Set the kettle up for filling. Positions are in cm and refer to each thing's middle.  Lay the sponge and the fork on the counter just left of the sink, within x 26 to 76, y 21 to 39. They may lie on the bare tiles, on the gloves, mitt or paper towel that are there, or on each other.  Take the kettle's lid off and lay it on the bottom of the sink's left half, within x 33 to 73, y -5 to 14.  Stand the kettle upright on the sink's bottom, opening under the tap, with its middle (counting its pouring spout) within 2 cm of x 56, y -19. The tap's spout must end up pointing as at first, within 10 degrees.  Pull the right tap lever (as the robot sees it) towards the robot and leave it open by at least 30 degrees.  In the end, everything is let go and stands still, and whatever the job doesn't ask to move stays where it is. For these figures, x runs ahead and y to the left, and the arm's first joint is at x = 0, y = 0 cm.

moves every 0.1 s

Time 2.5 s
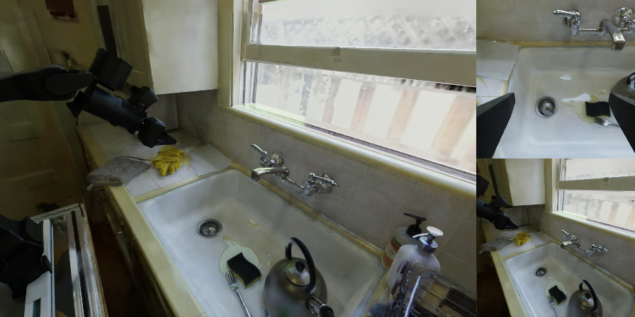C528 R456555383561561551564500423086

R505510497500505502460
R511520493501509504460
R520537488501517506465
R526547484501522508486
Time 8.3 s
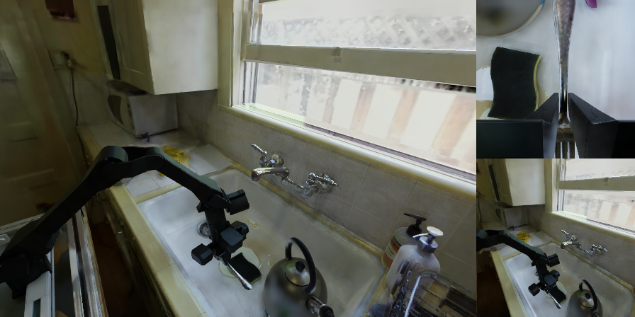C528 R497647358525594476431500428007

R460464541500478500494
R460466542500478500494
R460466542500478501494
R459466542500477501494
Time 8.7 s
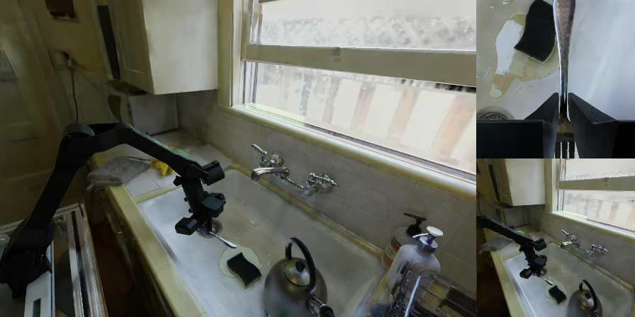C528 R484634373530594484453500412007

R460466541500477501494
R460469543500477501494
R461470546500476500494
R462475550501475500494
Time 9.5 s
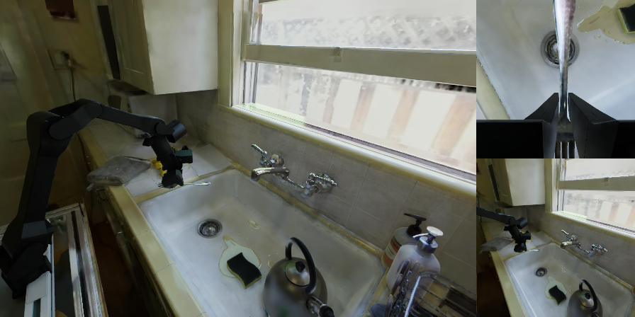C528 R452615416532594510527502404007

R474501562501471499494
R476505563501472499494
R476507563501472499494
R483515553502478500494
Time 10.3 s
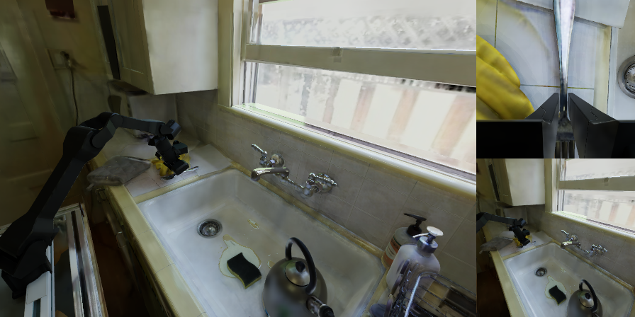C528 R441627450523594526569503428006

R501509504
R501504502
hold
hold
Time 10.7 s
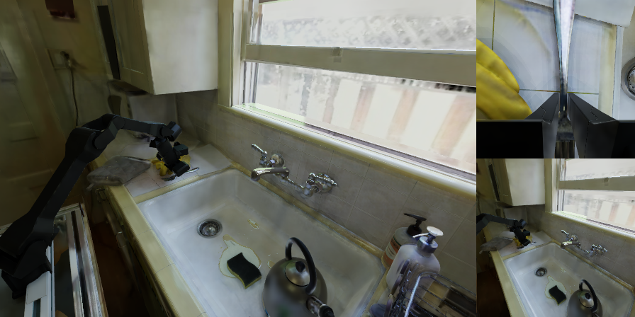C528 R441628451523594526569503428006

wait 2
R500500500500500500522
R500500500500500500522
R500500500500500500519
hold
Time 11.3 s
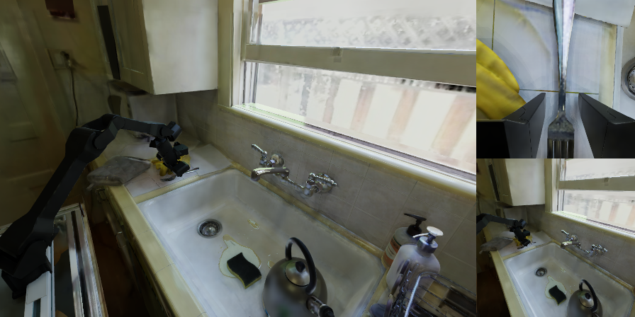C528 R441628451523594526569503428029

hold
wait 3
R498490495
R496479491
R500470474501505502540
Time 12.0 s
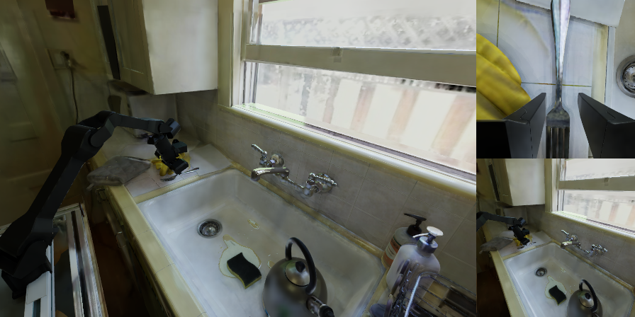C528 R440623448523594526569504427035

R504469459501510503540
R515482446502518506540
R523495440502523507522
R527504437502525508508
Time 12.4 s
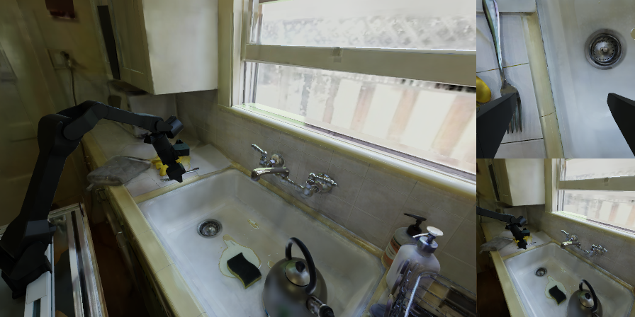C528 R447616427522595522547510412084

R528505438503525507500
R531510442502525506500
R535514445501526505500
R540520449499525504500
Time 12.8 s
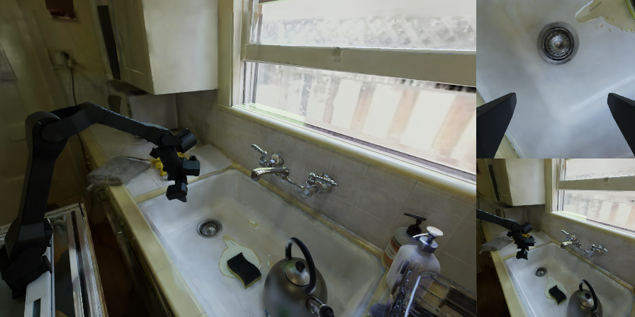C528 R460621404522596516512514402084

R542524454499525503500
R545530460497524502500
R548533465496524501500
R550534469496523500500
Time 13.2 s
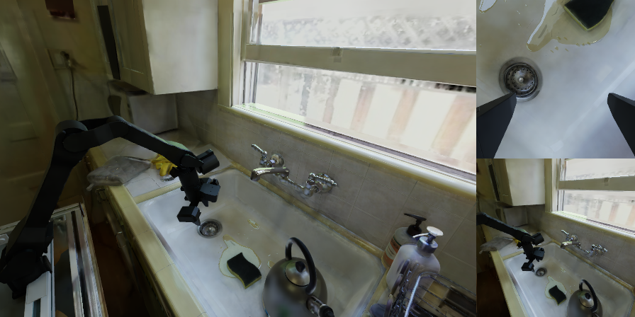C528 R479633388523597505478510403084

R550534469495523499500
R549535470495522499500
R550535470495523500500
R546532472496521500500
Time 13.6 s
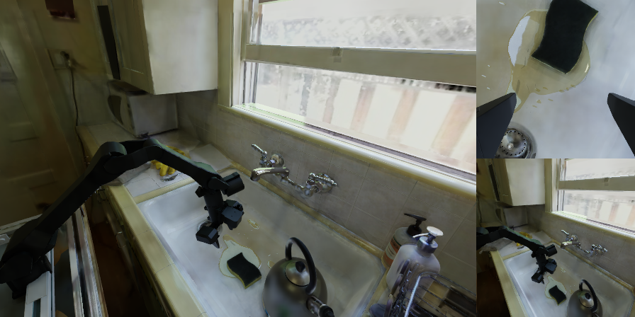C528 R498647376523597490449503414084

R543529474496519500500
R530520482497514500500
R519513489498509500500
R508505497499504499500
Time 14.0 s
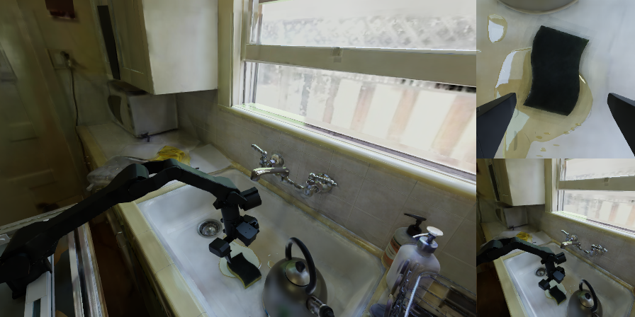C528 R509655370521596482435500424084

R503502499
hold
hold
hold
R503509499
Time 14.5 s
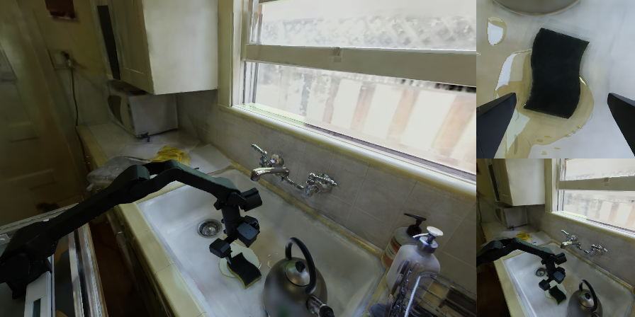C528 R509656370521596482435500424084

R506520498
R509532496
R512537495
R509530496
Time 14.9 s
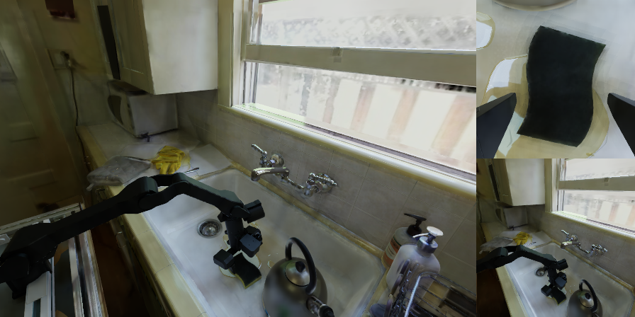C528 R513668368521596482434500425084

R505521497
R503512498
R502508499
R501503499
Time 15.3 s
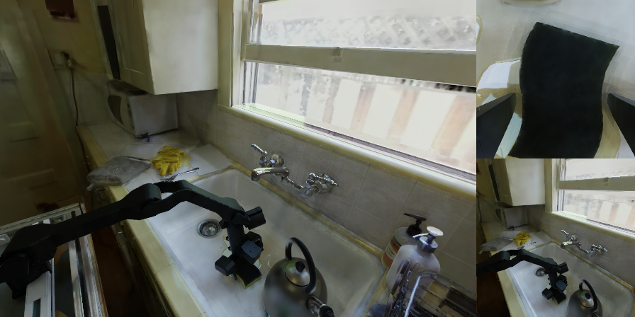C528 R514673367521596482434500425084

hold
hold
hold
hold
R500500500500500501463
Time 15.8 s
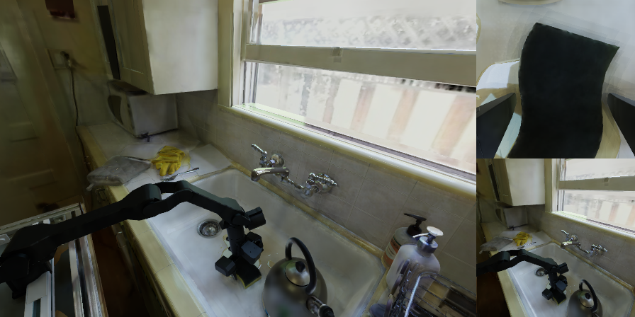C528 R514673367521596482434500425078

R500500500500500500463
R500501500500500500477
R499501500500500500493
R501499500500500500493
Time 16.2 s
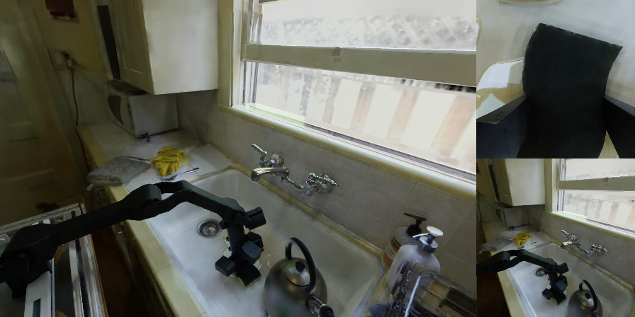C528 R514673367521596482434500425055

R500501499500500500493
hold
hold
hold
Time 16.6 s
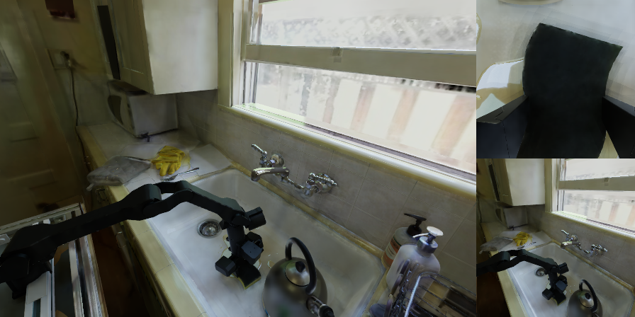C528 R514673367521596482434500425055

hold
R496489499
R492478499
R483461502500497500490
R476450505500494500490
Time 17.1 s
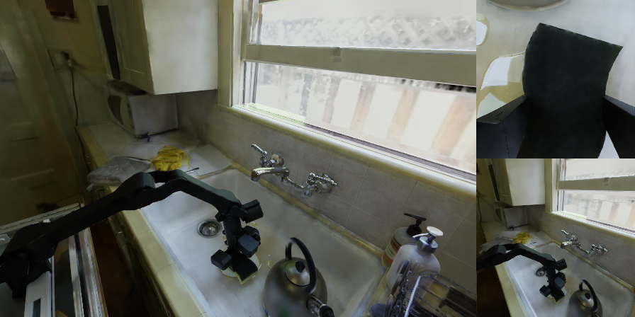C528 R509662367521596482436500423055

R466450516500486500490
R459456525500479500490
R454462532500473500490
R453465534500471500490
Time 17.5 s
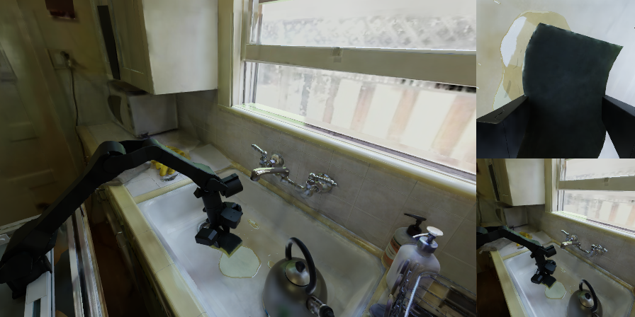C528 R493644377525596490462500407055

R452466535500471499490
R452466535499471499490
R452465535499471500490
R453465534500471500490
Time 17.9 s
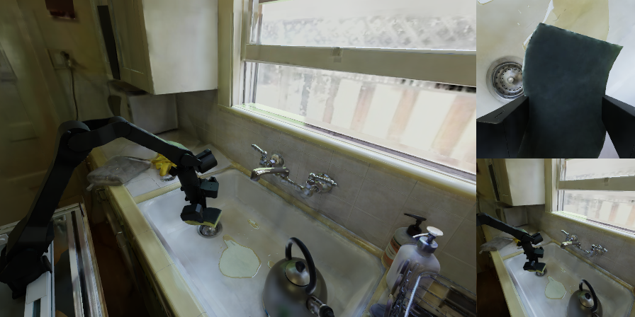C528 R474630391528596500502500400055

R451467535500471500490
R451469535500470500490
R448473536500469500490
R447476537500469499490
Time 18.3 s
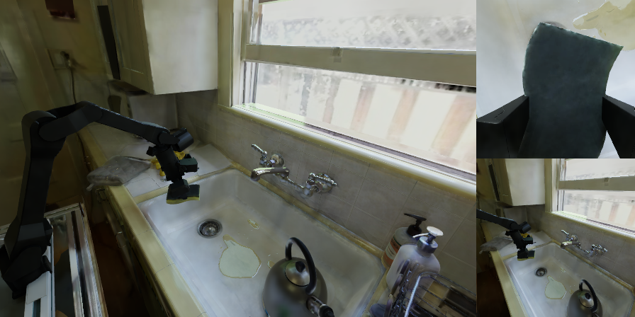C528 R455618406525596512543500410055

R445484537499468500490
R444489537499468500504
R444495538500468500500
R443500538500467500490
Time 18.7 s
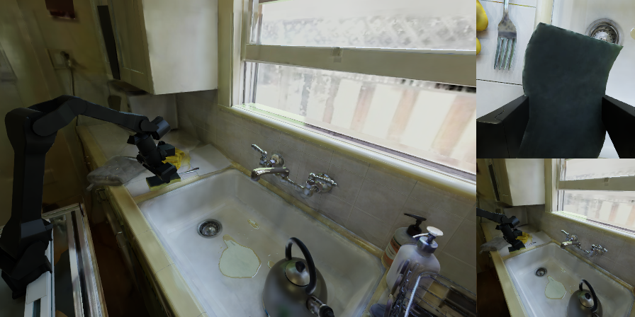C528 R432615421518596521578500437055

R443505538499467500490
R443507537499468500490
R455517530500476500490
R465527523500483500490
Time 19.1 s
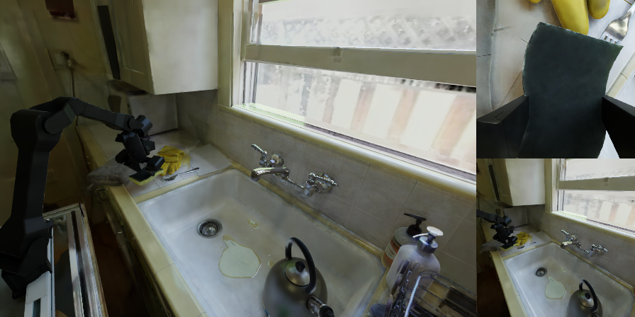C528 R412620434508596526596500472055

R481527513500492500490
R491521507
R497514503
R498509502
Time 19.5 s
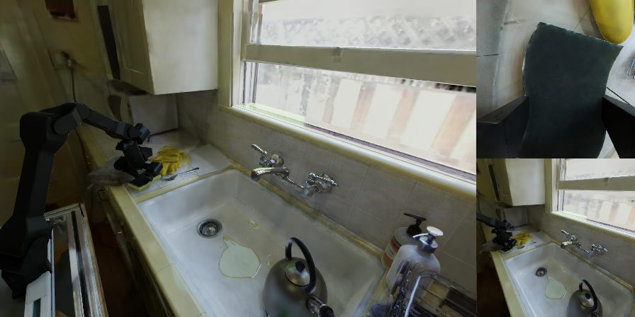C528 R408628437506596526597500477055

R499504501
hold
hold
hold
hold
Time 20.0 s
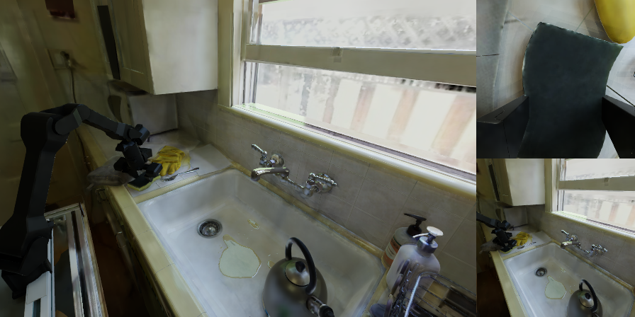C528 R407628437506596526597500477055

R500499500500500500517
R499500499500500500517
R500500500500500500512
hold
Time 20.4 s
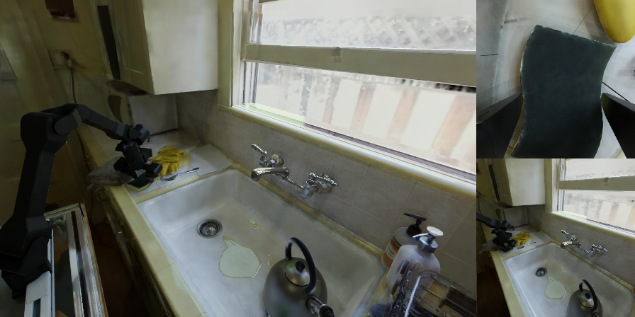C528 R407628437506596526597500477072

hold
hold
hold
R501489498
R502477495
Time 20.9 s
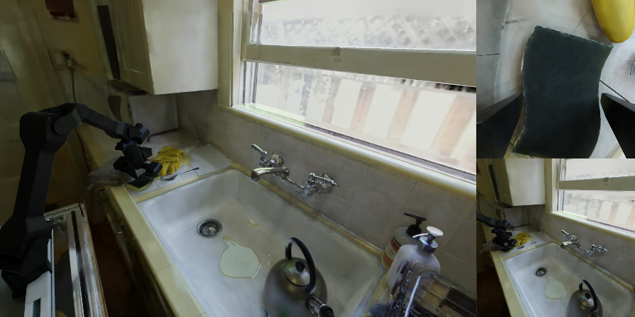C528 R408626437506596526597500477071

R516466486502503498474
R529461478504506496474
R545475467506511494487
R553489462508513492508
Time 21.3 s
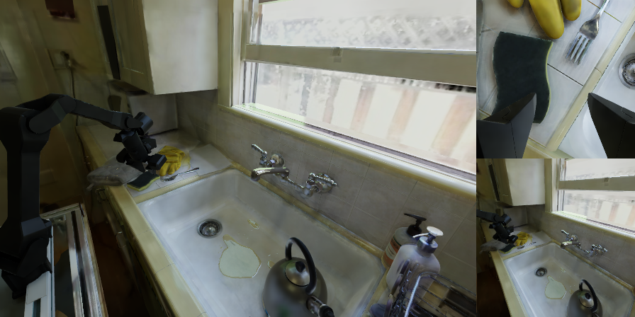C528 R421613427515594531594496467047

R556498460508514491500
R556497460508514491500
R555497460509514491500
R556498459509514491500
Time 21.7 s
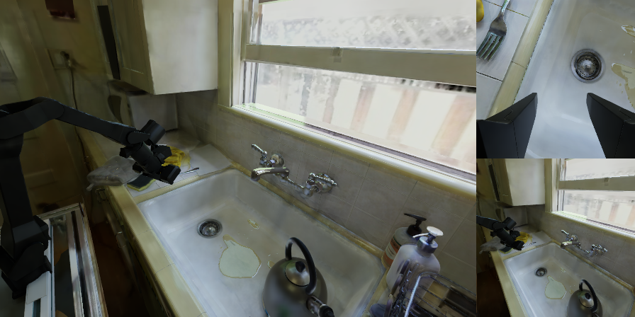C528 R444612411533587537585490448045

R557500459508514491500
R556500460508514491500
R555501459508513491500
R554502459508513492500
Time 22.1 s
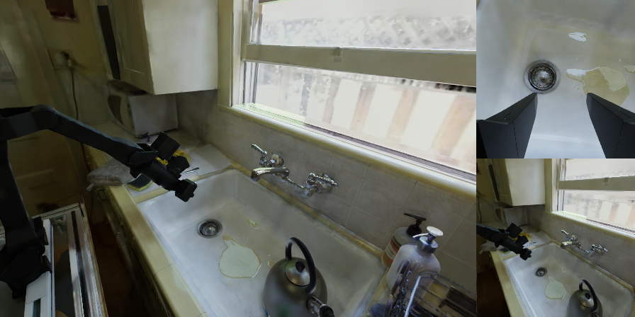C528 R467613394551577538571487431045

R555503459508512492500
R554505459508512492500
R554506458508512492500
R554507457507512492500
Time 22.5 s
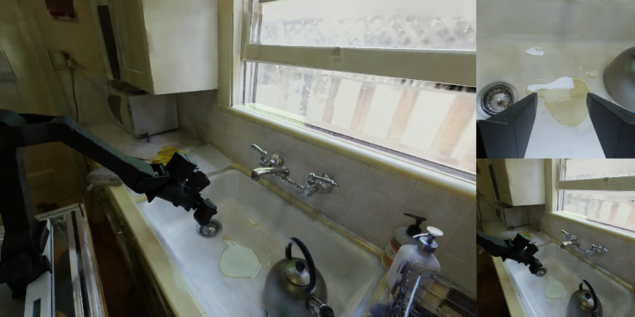C528 R489615377565567536557489418045

R553508458507512492500
R553508458507512493500
R554508458508512493500
R554509457508511492500
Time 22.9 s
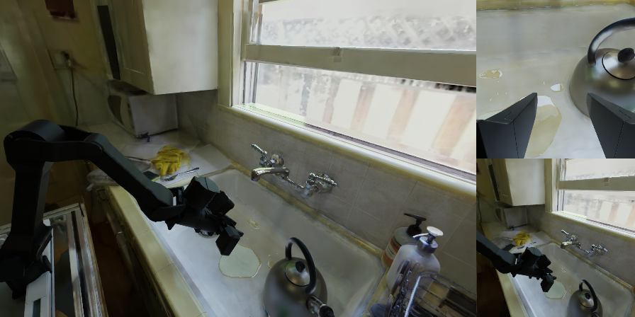C528 R511619361577556530541492409045

R554509458507511492500
R554509459507511493500
R552509466506509494500
R551510472504507495500
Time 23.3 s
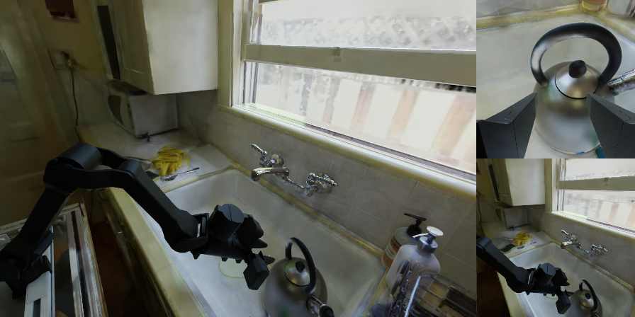C528 R532623345586546523527497404045

R537509484502503497500
R525506491
R510504498
R503501500
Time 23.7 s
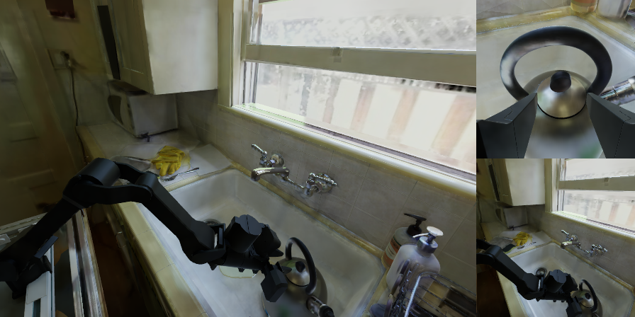C528 R540626342587545522526499403045

hold
hold
R508505502500501500500
R515511504
R523515506500502500500
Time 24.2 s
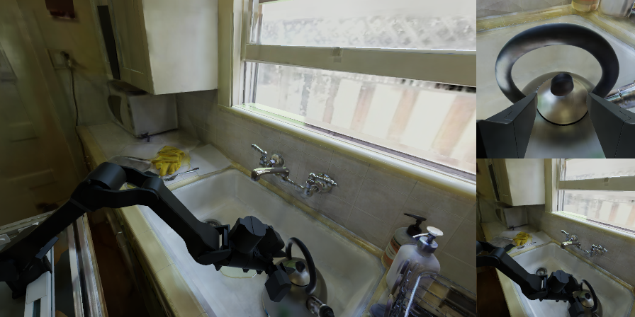C528 R544629343587544522525498403045

R527517507
R523513506
R517508503
R510505502
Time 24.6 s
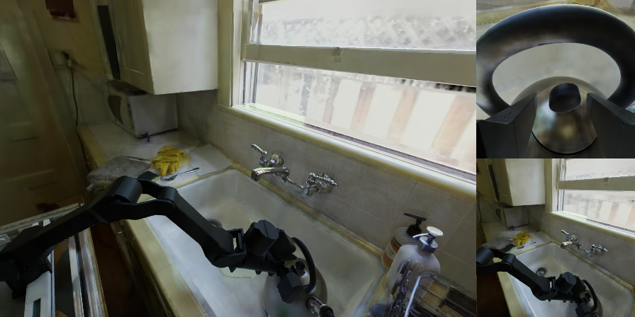C528 R552634345587545520524498403045

R507503501
R503502501
hold
hold
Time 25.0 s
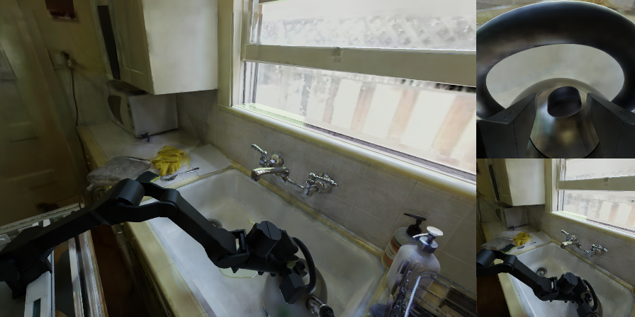C528 R553634345587545520524498403045

hold
R500500500500500500460
R500500500500500500460
R500500500501500500469
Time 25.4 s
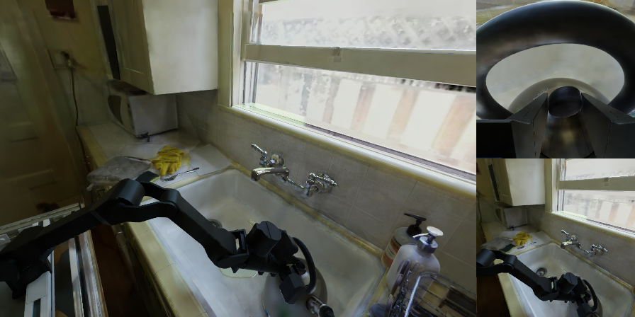C528 R553634345587545520524498403025

R500499500500500500475
R500501500500500500475
R500500500500500500475
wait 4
R500493500
R500488500
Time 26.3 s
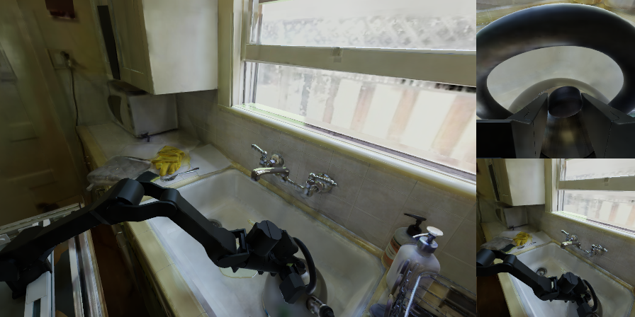C528 R553633345587545520524499403025

R492486498
R484487495
R463493492
R447496490
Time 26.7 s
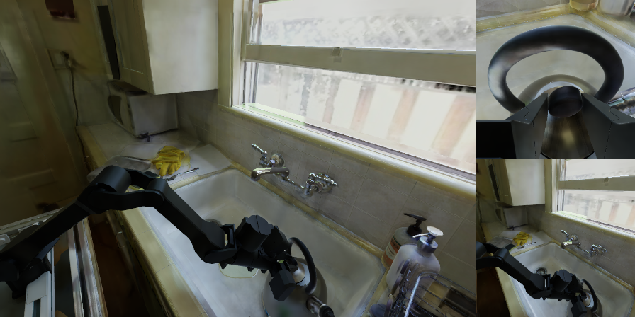C528 R546629344587545520523499403025

R445503511500496501490
R450506534500493501490
R456508551500491500490
R459508554500491500490
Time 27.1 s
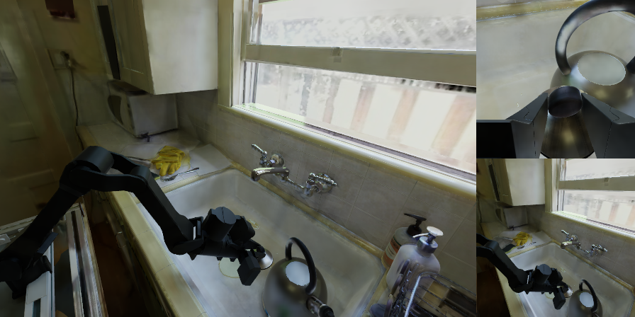C528 R524631357584546529533499406025

R465511555500491500490
R468512556501491500490
R473516559501491500490
R476520560500491500490
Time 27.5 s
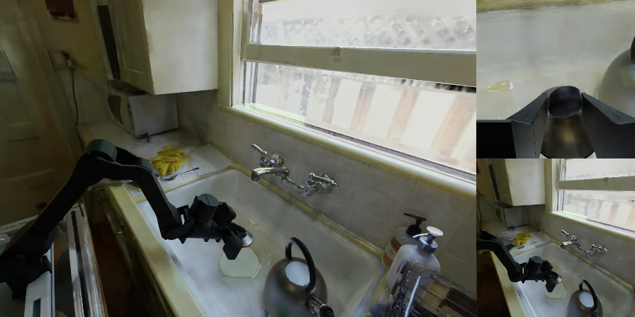C528 R511636380580545540545499411025

R481522561500491500490
R485522561500491500490
R487524561500491500490
R488524561501491499490
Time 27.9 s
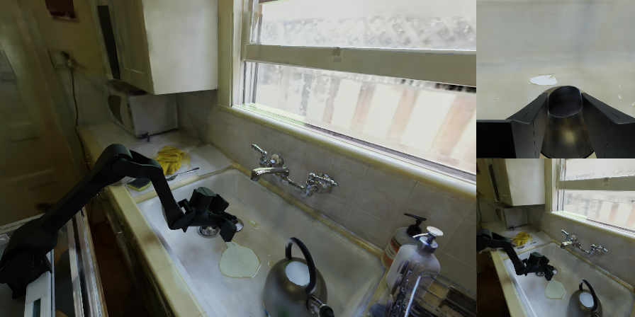C528 R505646404574545550556499417025

R488525562501491499490
R488526561500491500490
R491529550500493500490
R496533537500495500490
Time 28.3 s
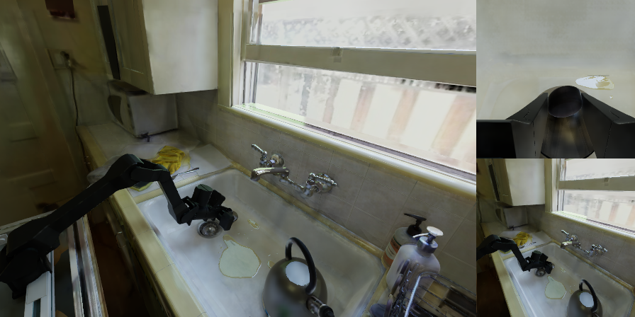C528 R500657426568545558565498424025

R501529519
R502522509
R502514503
R501508502
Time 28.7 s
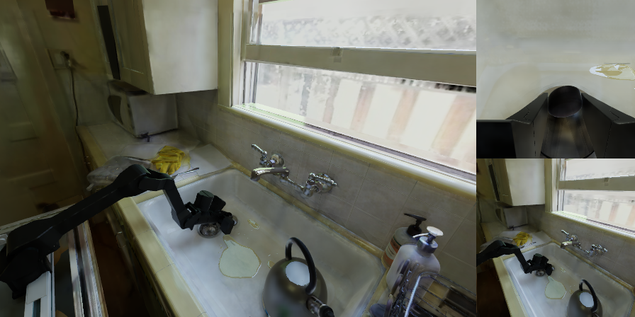C528 R500666430567545558566498425025

R500503502
hold
hold
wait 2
R501500500501500500525
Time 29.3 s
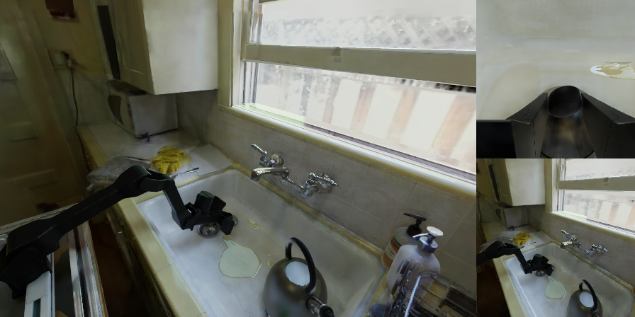C528 R500667430567545558566498425026

R500500500500500500525
R500499500500500500524
hold
hold
